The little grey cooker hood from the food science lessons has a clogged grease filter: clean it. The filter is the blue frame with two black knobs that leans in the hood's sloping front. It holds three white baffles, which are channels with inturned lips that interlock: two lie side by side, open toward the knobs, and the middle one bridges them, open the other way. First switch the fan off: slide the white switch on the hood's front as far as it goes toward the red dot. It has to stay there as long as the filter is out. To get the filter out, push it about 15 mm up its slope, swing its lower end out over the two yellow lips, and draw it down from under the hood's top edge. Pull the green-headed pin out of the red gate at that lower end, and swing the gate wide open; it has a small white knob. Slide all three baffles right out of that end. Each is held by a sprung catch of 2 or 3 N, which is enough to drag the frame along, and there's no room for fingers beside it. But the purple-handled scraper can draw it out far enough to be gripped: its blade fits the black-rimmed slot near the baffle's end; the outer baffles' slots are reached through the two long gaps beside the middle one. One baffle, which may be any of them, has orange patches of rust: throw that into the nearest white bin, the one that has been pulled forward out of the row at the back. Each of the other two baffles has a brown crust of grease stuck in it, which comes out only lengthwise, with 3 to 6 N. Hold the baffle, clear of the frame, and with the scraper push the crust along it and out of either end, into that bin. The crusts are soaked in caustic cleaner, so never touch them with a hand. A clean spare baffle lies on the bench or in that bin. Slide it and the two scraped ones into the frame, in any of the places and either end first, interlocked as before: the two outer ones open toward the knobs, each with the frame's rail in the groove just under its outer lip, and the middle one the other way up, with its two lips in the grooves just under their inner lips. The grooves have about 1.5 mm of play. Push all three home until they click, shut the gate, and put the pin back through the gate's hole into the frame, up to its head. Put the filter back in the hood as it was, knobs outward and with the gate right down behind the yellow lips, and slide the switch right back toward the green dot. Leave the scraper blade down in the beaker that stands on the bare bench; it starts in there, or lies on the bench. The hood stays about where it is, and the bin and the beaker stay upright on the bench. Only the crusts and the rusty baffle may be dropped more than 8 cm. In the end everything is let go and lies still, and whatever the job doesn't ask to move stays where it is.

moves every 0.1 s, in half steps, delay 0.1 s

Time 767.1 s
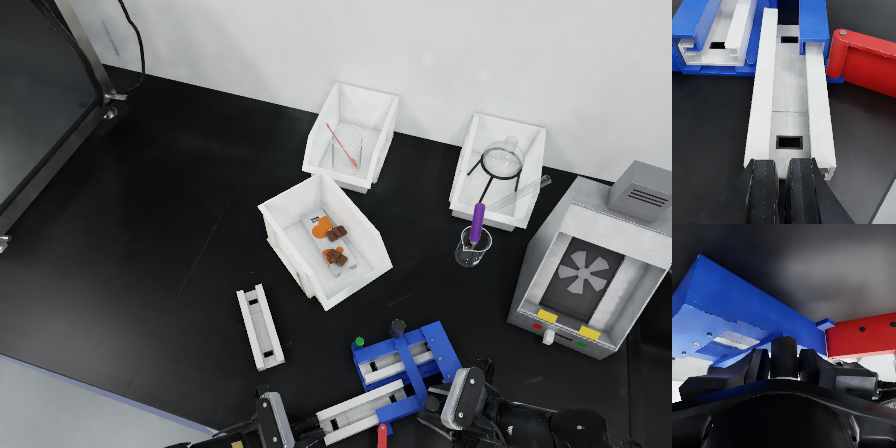C557 R534684283437571532455500411022 L496693277580552530535500406002

R480500492500492500490 L540498514
R483500493500492500490 L535498511
R487500494500492500490 L534496512
R490500495500494500490 L536492513
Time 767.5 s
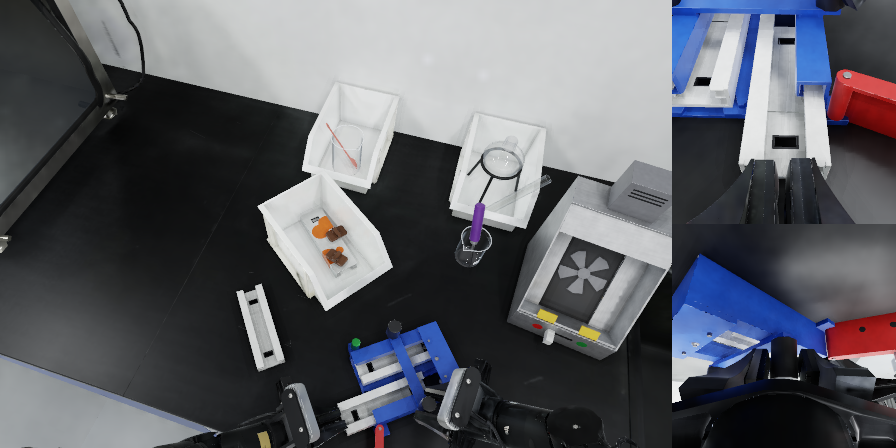C557 R533684283436571531456500410022 L503693280580552529534500406002

R492500494500494500490 L527492510
R492500494 L507496502
R492500494 L492498496
R492500494 L485500494498500501500
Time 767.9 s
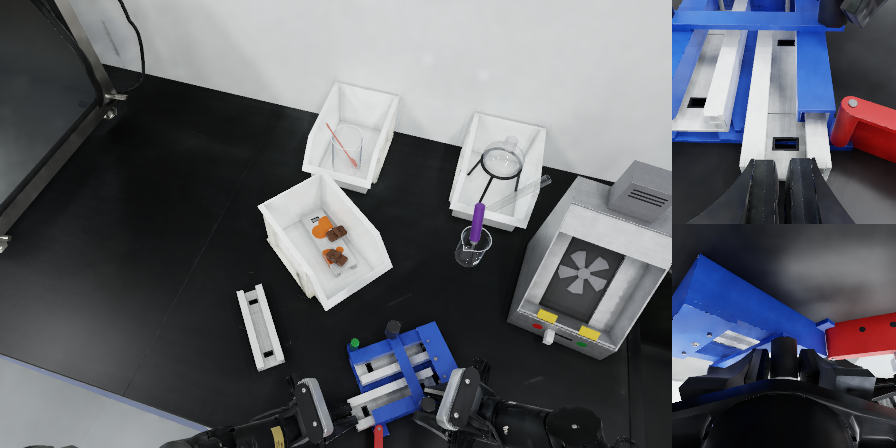C557 R533684283436571531456500410022 L506693281580552529534500406002

R492500494 L483500493
R494500494 L482496491
R494500496 L482492491500500500500
R494500496 L487488494
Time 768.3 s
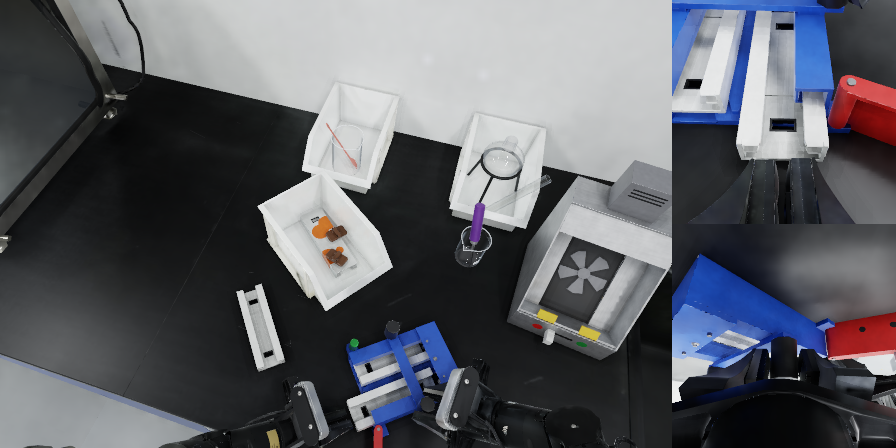C557 R533684283436571531456500410022 L503695279579554529535499406002

R494500496 L493488498
R494500496 L496492499
R494500496 L496492499
R494500496 L496492499
R494500496 L496492499
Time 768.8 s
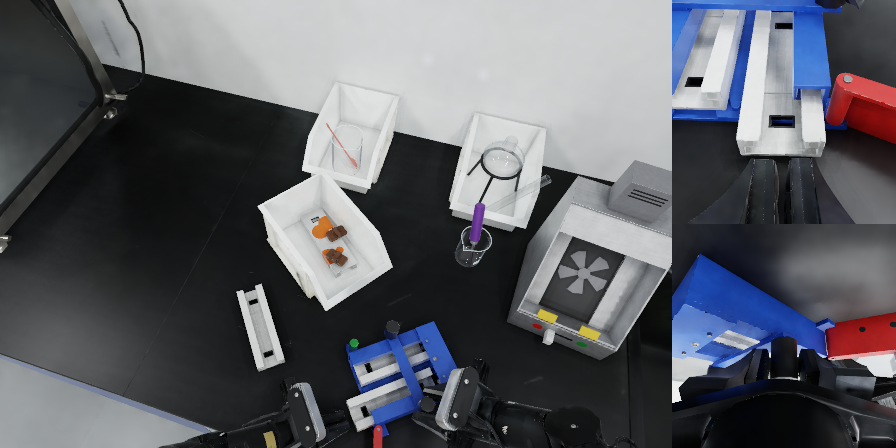C557 R533684283436571531456500410022 L503694279579554529535499406002

R494500496 L496494499
R494500496 L497496499
R494500496
R494500496
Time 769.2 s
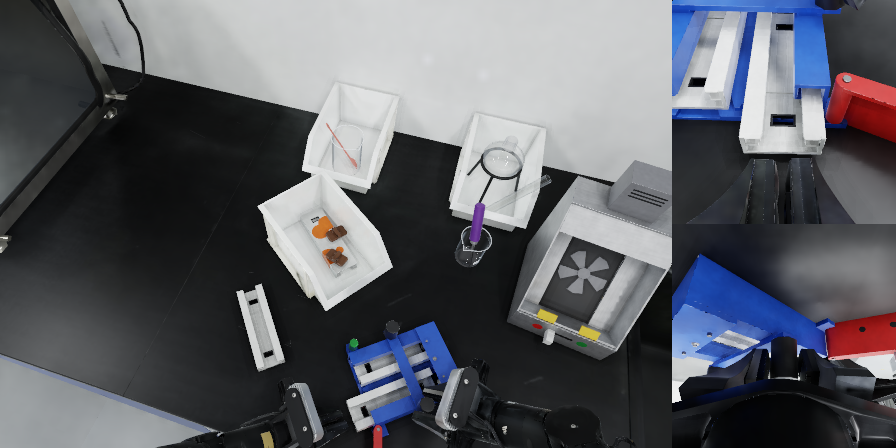C557 R532684283436571531456500410022 L502694279579554529535499406002

R494500496
R496500495
R496500495
R496500495
R496500495500496500527 L491470499499498496540
R494500496500496500527 L478442499496494493540
R495498497501498502521 L478444499496494493540
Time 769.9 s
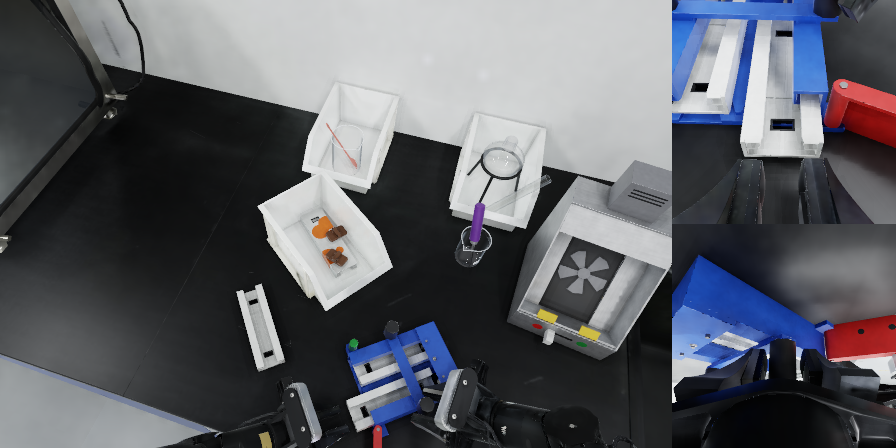C557 R532686281437572527460500408044 L501689279581551530535498406034

R524456496501504504500 L475452508490488489531
R550428485499506504500 L473454515484482482518
R539410466489510497518 L469448521479476475507
R521402455480514490518 L469444521477474470500
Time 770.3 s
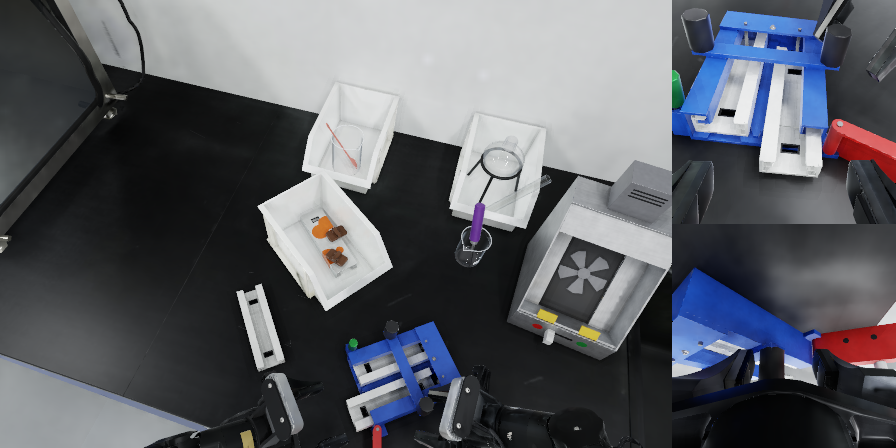C557 R536682278437574525461498408055 L497679280583545534543489410065

R499414454473520482509 L469442521479476467500
R487426456473524475500 L470438518478476465500
R490432463479530473500 L470438516478478465500
R496434470484536472500 L467438515477480463500
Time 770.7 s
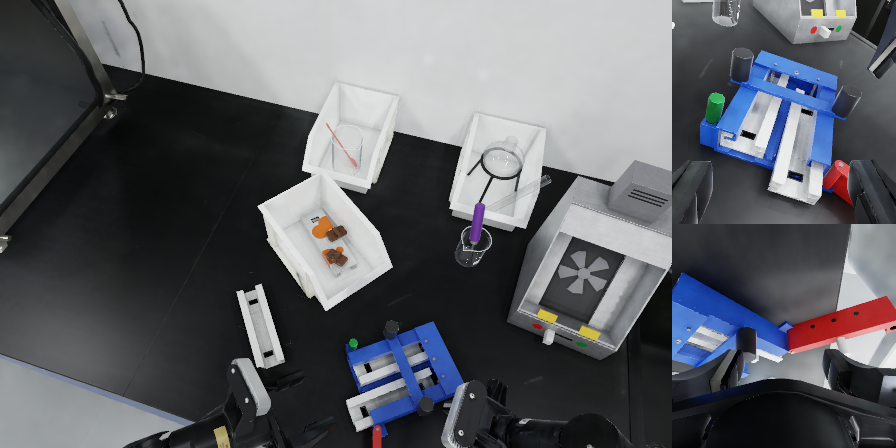C557 R535673269448584517455490411064 L493670283585535540550473418065

R503434478491542472500 L464440512477480463500
R510434486497546472500 L465442509479482463500
R513434500504548475500 L465444508479484463500
R516436511511550475500 L462444506479484461500
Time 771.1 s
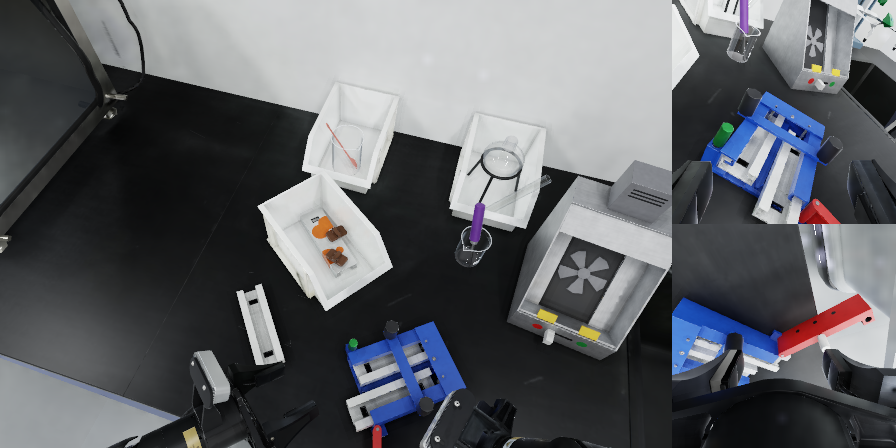C557 R535666263467593515439492421064 L487659284586522547551454428065

R516440535518550479500 L461446504479486461500
R513442553523550482500 L461448503479486461500
R506454576529542486500 L467458503482490466500
R499462593533534491500 L475468500485492473500
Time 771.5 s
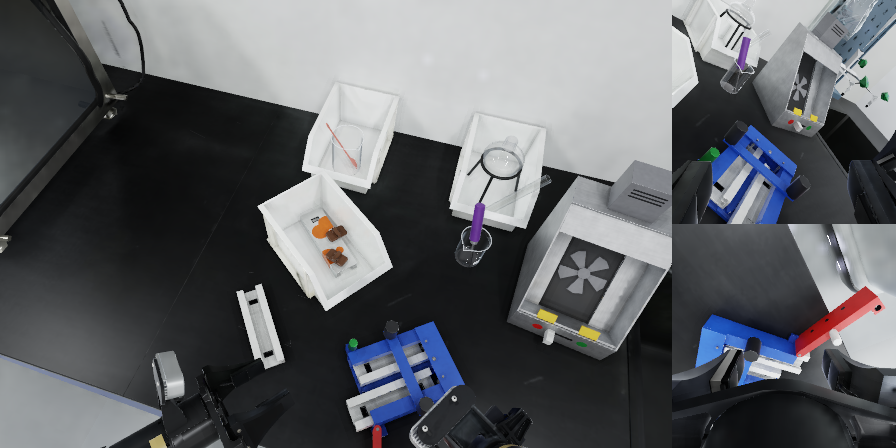C557 R536660264486596522422503437064 L479648284584506554544434439065

R496470607536528494500 L479476501486494477500
R494472614538526494500 L480480503487494479500
R485472619539524497500 L477478501486494477500
R475470620540522499500 L475476500485496475500
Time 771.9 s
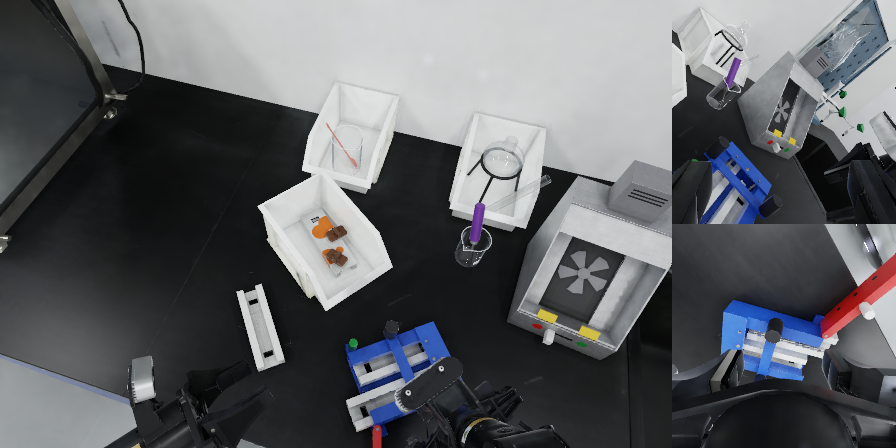C557 R534661274493595530417511446064 L476643283583499556538427443065

R468470620541520503500 L474474498487496473500
R461466616542518505500 L474476498486496471500
R454464614544518506500 L473476496484496472500
R449460614545516508500 L472476499484496472500
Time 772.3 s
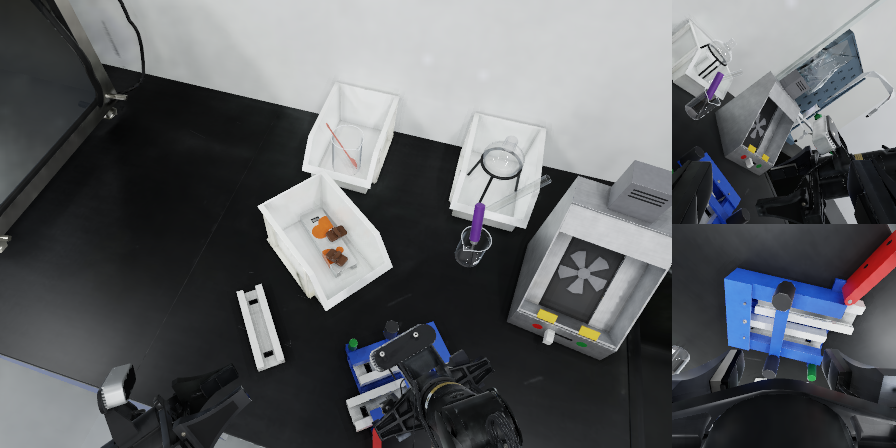C557 R527665289498592539412518455064 L471637280581488558525419448065

R444456609546514512500 L472478499484498470500
R438452605547510514500 L473480496484498472500
R435450602547508514500 L473480494484500472500
R428448595547506516500 L472482492484500472500
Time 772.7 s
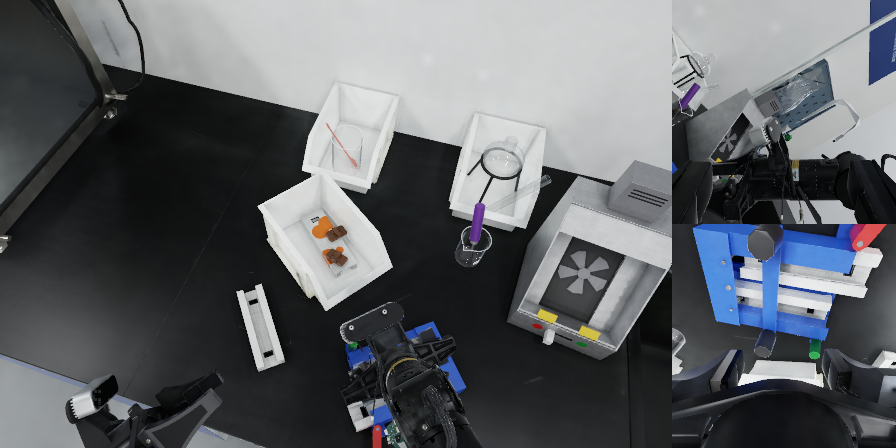C557 R519669298500588547410520462064 L466632278578479559513413452065

R423444593546504518500 L472484492484502472500
R420440590547502522500 L475486494484502472500
R416438583546500525500 L484494501485500482500
R411436576544500525500 L493504511486498490500
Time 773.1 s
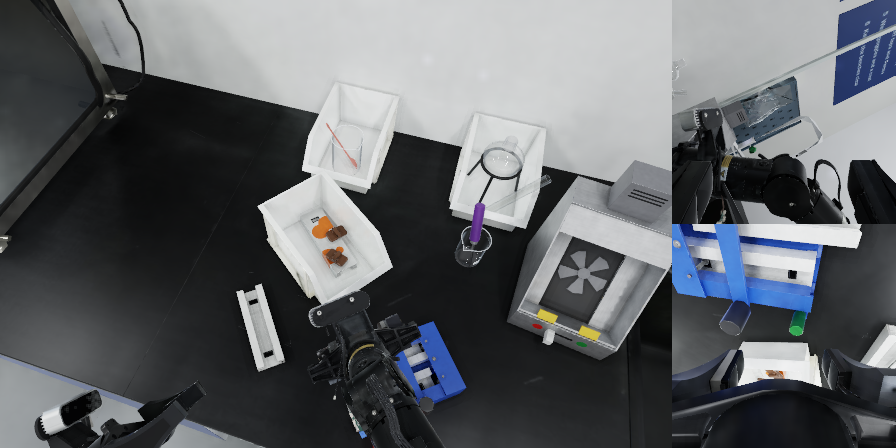C557 R508673307498584554408520466064 L462627273575468558498411454065

R408434573544498525500 L498510520489498497500
R406438565543498528500 L499516523487496500500
R406440559539496529500 L500516525487496500500
R404442555537496530500 L501516523489496499500
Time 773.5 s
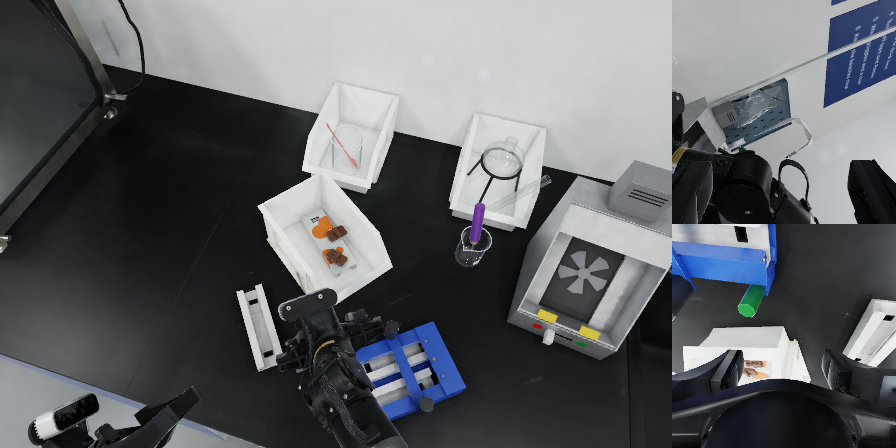C557 R493679313494579561406516469064 L461626272574466558495411455065

R427428547534494527500 L501514521490496501500
R428428543534494527500 L499510515494496502500
R421432541533494529500 L499506509
R412434540534494531500 L500502506
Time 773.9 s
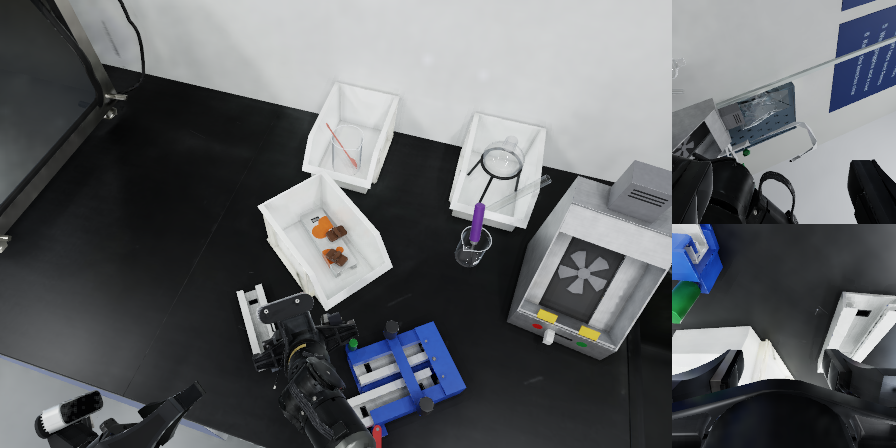C557 R486685315491577563405513470064 L461627274573468560495409458065

R422428537530492528500
R427420533530490528500
R433412533530490526500
R437410533530492528500
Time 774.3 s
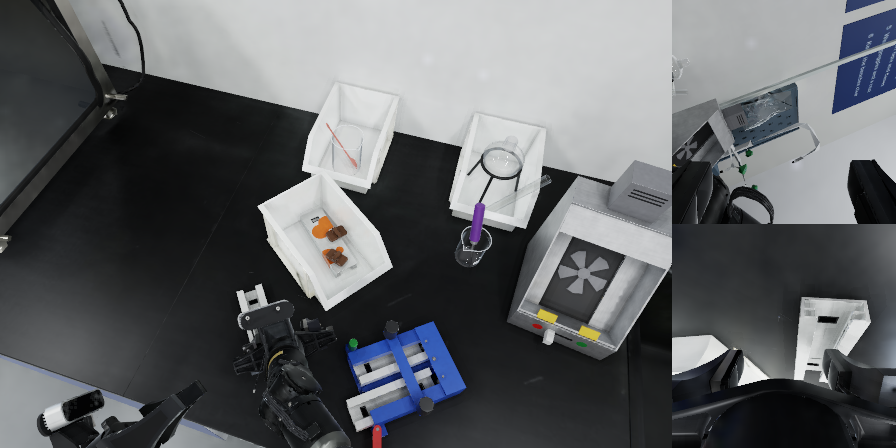C557 R476691316486575564405508470064 L461628275573469561496409459065

R443410532530492526500
R449412530529490524500
R452412527526490521500
R454414526526490521500
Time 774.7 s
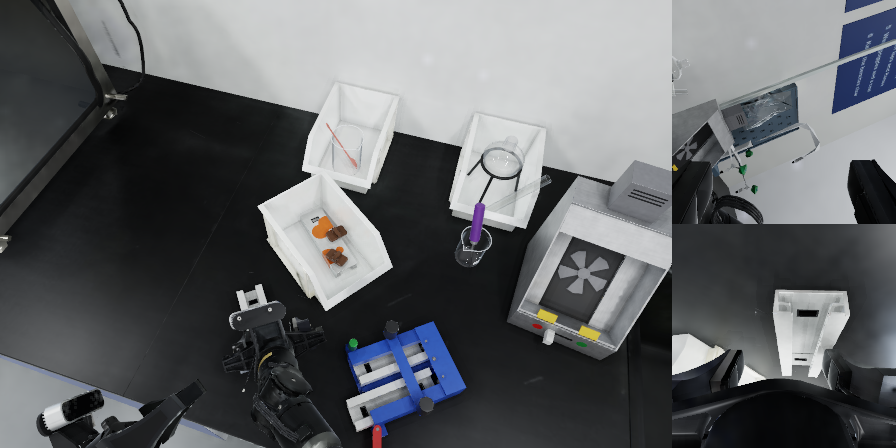C557 R471691317483573566405505470064 L461628275573469561496409459065

R456416525525492519500
R458418525524492522500
R457420523523490520500
R463418523523490520500
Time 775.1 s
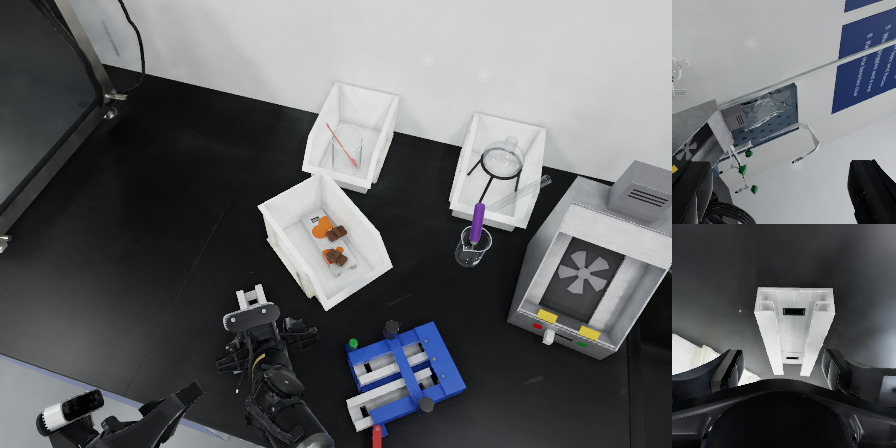C557 R469693316482572567405504470064 L461627275573469561496409458065

R465402527526490521500
R470390529526492521500
R472390530526492521500
R472390530526492521500
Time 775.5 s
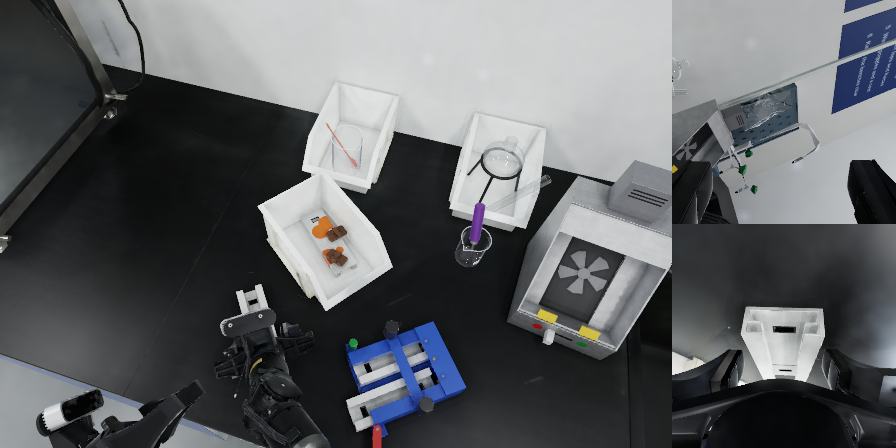C557 R468695316481573566405504469064 L461627275573469561496409458065

R472390530526492521500
R477400527523494518500
R484422520518496515500
R494456513511498509500
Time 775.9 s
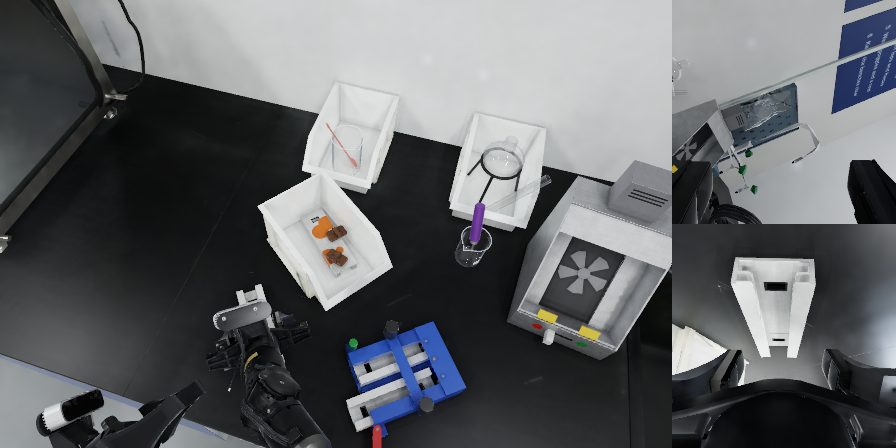C557 R464684319474565572406500466064 L461627275573469561496409458065

R497484505
hold
R501504497
R501504497
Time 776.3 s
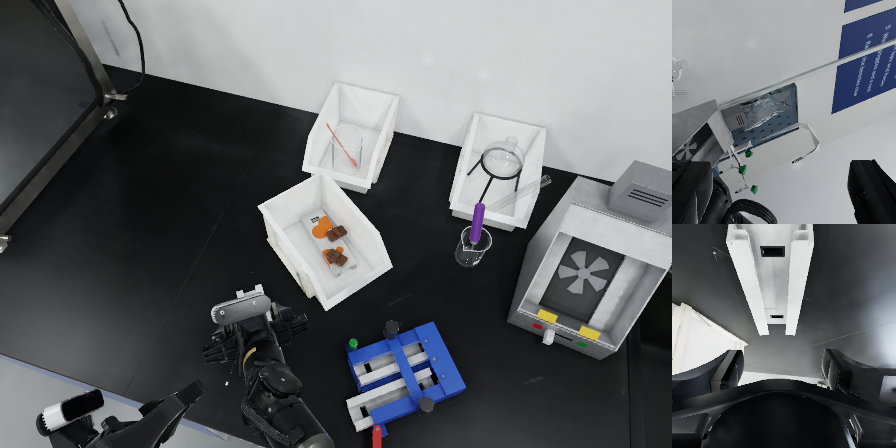C557 R464682320473563573406499466064 L461627275573469561496409458065

R501504497
R501504497
R502504499
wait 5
R499524515497500499500
R499540528
R499542528
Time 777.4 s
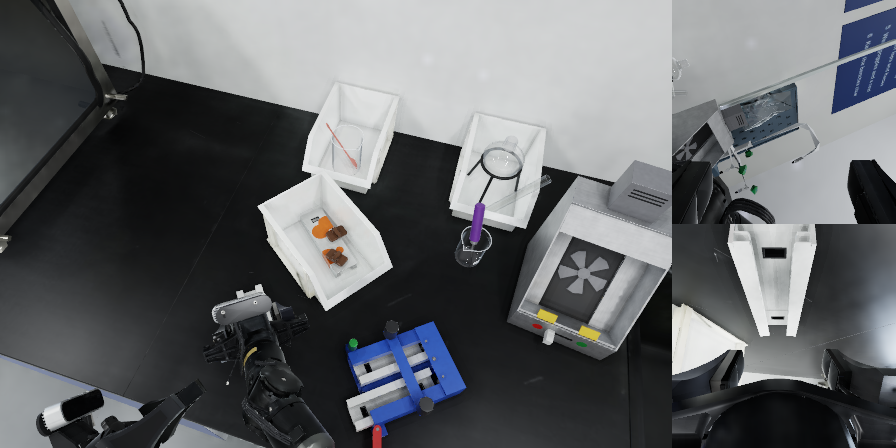C557 R464683321473563573406499466064 L461627275573469561496409458065

R496544527
R492536526
R490528527501500502500
R492520520
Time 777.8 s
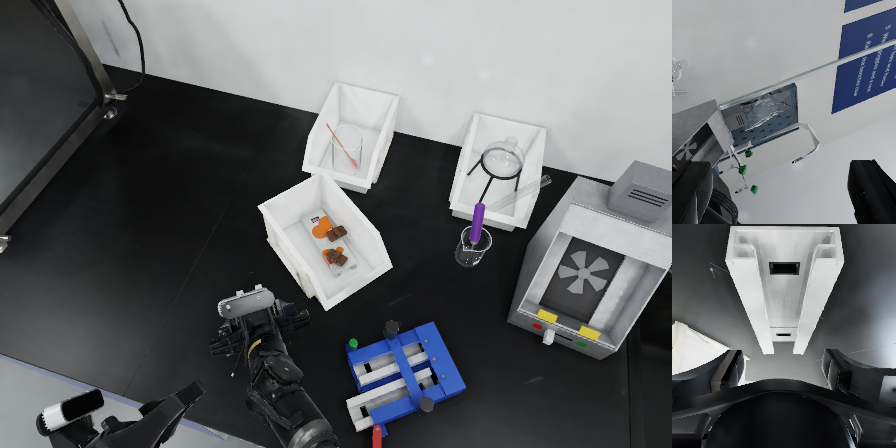C557 R464690325474564572406500466064 L461627275573469561496409458065

R493516517
R492514515
R492514515
R494514513
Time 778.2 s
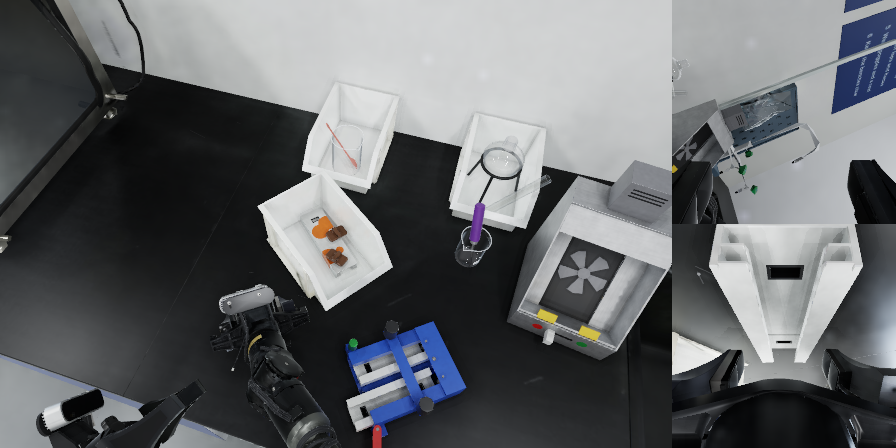C557 R463692327474564573406499467064 L461627275573469561496409458065

R494514513
R496514514
R497510509
R499508504
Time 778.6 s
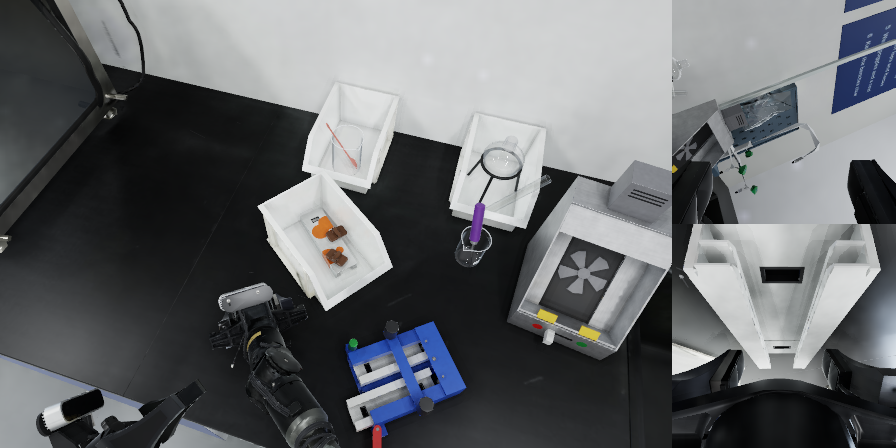C557 R462695329473563573406499466064 L461627275573469561496409458065

hold
hold
hold
R501500502497502499460
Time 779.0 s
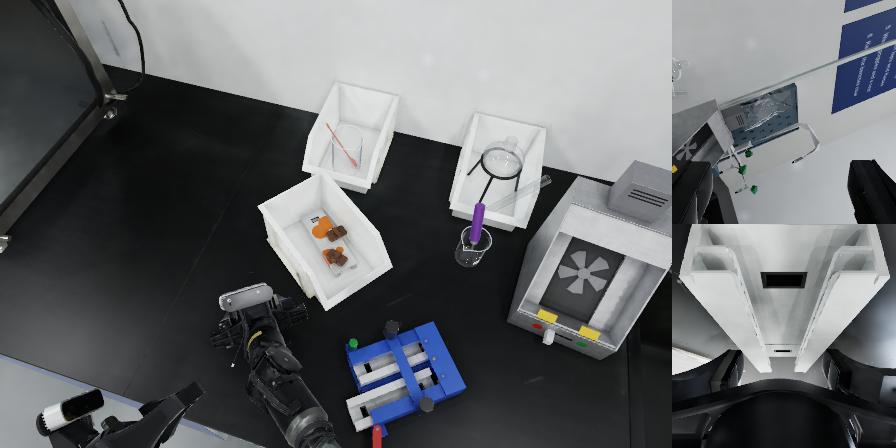C557 R462695330473563573406499466064 L461627275573469561496409458065

R501500502497500499460
R500500500499500498460
R500500500499500498460
R500502500500500500460
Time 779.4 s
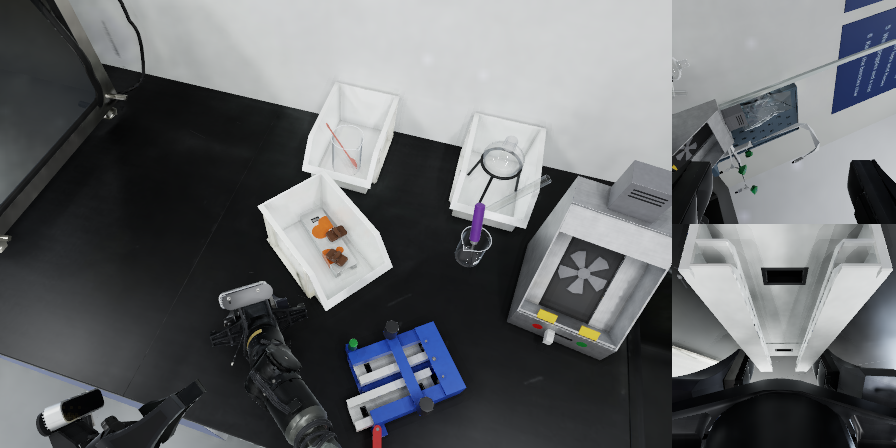C557 R462695330474564572406499467048 L461627275573469561496409458065

R500500500500500500460
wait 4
R501472491
R506444485
R505440484
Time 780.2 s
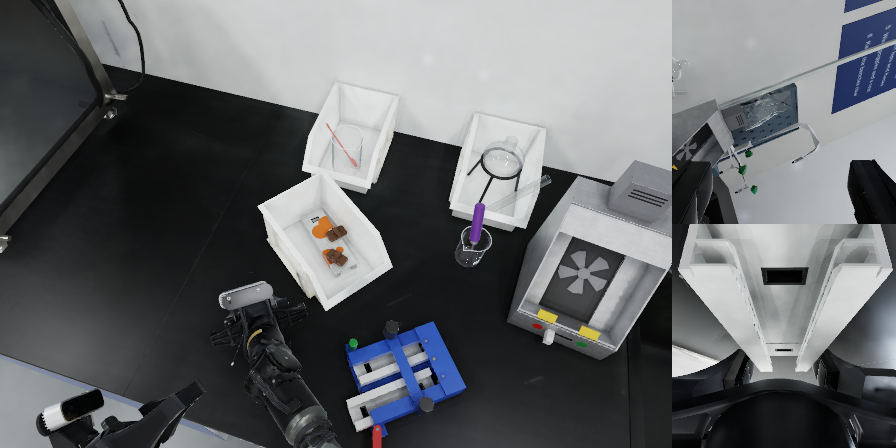C557 R463694329474565571406499467048 L461627275573469561496409458065

R492422484502500518490
R479416482503500533490
R471420482503500546490
R466422486505500553490
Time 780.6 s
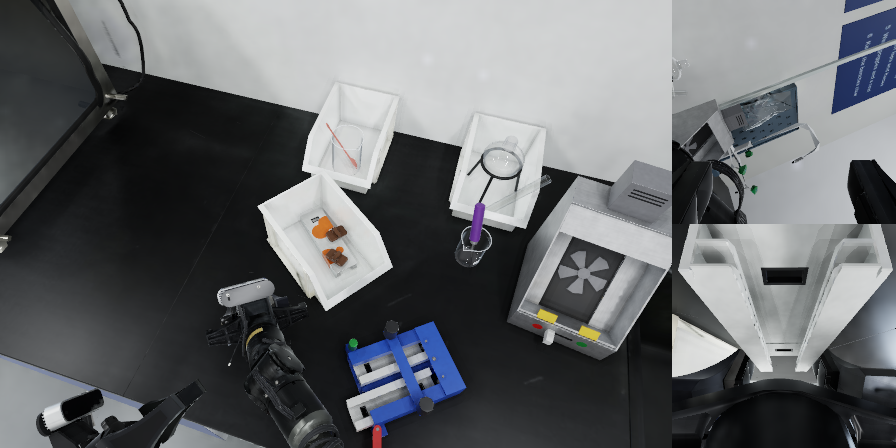C557 R462685327470563571406492467048 L461627275573469561496409458065

R470424491504502558490
R472424492504502558490
R479420494504504558490
R483414493507506559490
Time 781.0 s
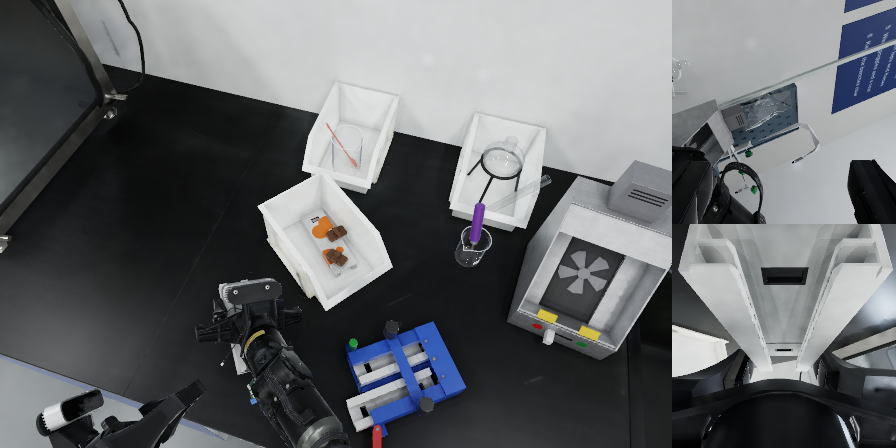C557 R458676324455553572411466470048 L461627275573469561496409458065

R490410495508506561490
R492408496508506561490
R501404496508508561490
R505404496508508561490
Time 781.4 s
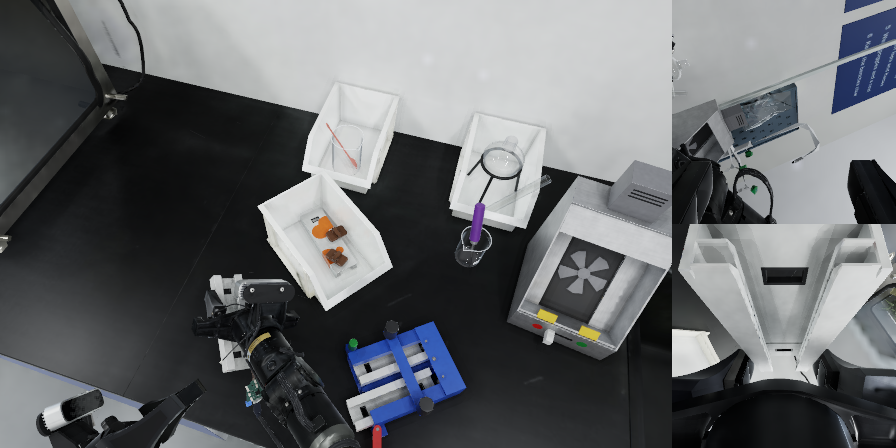C557 R457668323447541575420446473048 L461627275573469561496409458065

R513402496510510562490
R520402496510510562490
R528400495512512561490
R534400495512512561490
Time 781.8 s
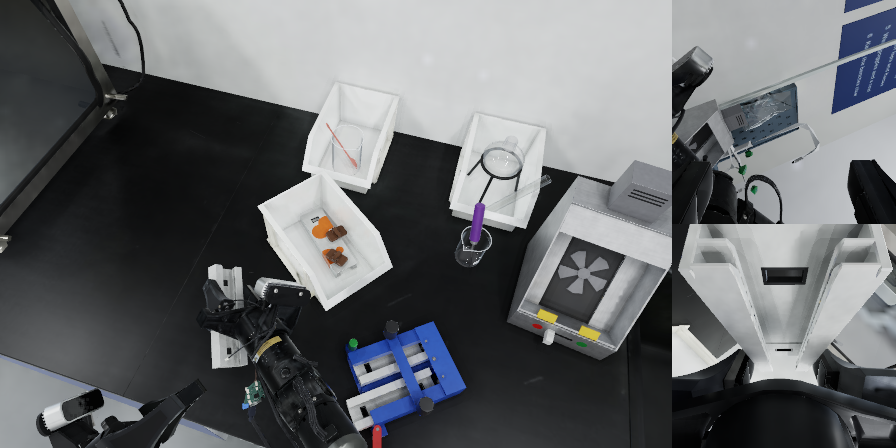C557 R459656322443523579439424477048 L461627275573469561496409458065

R540400495513514559490
R549402494515514558490
R556404492517514558490
R563406492517516558490
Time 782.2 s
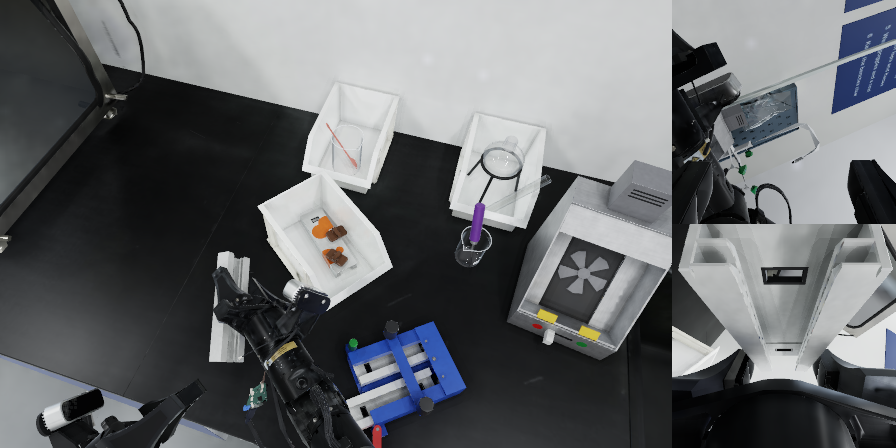C557 R465645321445505583459411479048 L461627275573469561496409458065

R570408489517518558490
R573410486519518557490
R581416484520518554490
R587422482520520553490
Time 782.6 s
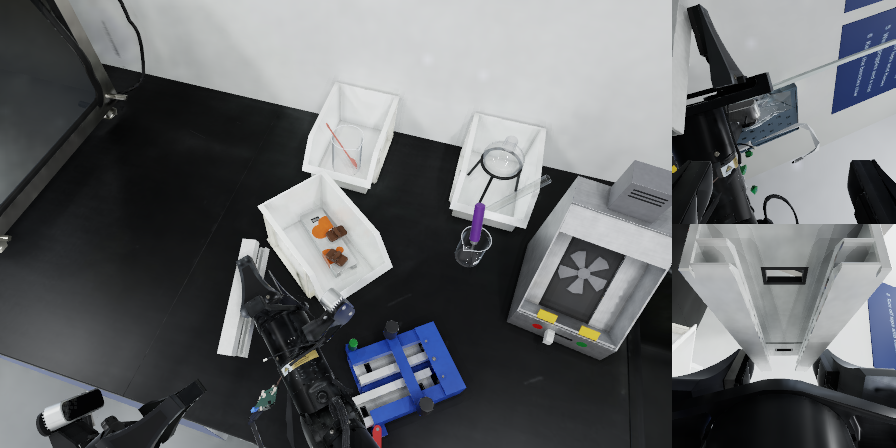C557 R475634319454487588482404477048 L461627275573469561496409458065

R565440487517516539490
R563448485518514534490 L513500521497506505500
R560456484516514530490 L525500536495510510500
R563458481516514530490 L533500542494512513500
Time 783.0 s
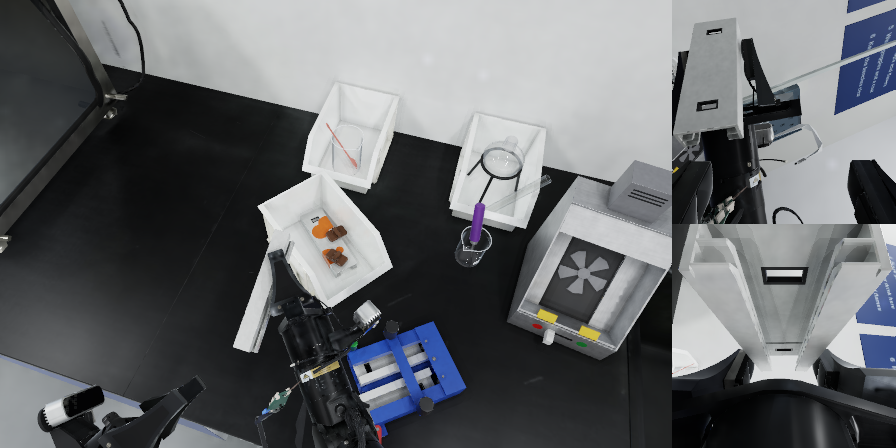C557 R484626317464475590499404473048 L462628279574472561499409460065

R548466486514512523490 L527500523497512509500
R531476492511508513490 L520504521496510508500
R518486496508506506490 L515506518496510506500
R512494498508504504490 L513506519495510504500
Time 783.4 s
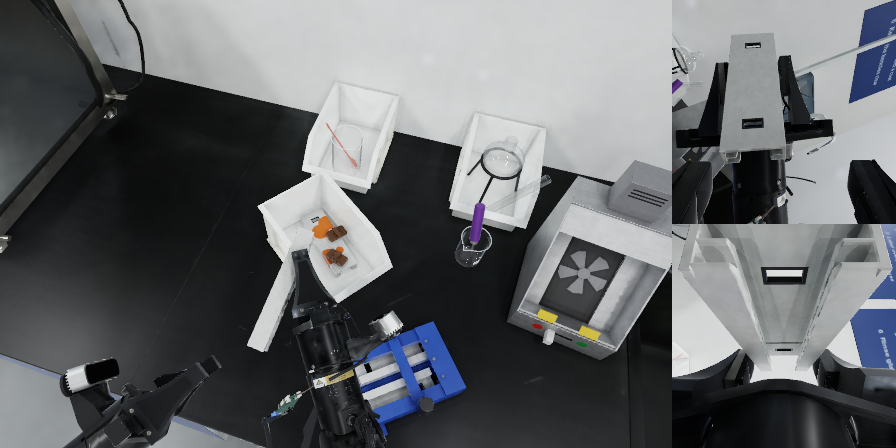C557 R489622316470470590506405470048 L466628284578478558502407462065

R510494499509504501490 L511506515495508504500
R510494499509504501490 L508504512496508501500
R506498500506502500490 L508502512497506503500
L508502510496506501500
